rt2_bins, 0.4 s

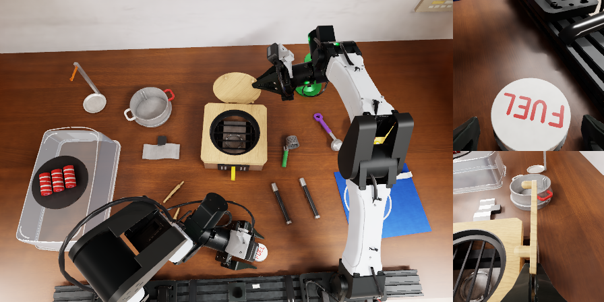R 507 -73 151, 5 94 -34, 99 -9 -11, 5. L 92 -48 16, -30 -85 -44, -94 33 1, 72. Camera 67 26 796, 36 -1 -93, -4 -100 0

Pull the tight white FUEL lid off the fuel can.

0 126 129 122 128 131 128 255 128 128 128 128 128 128 63
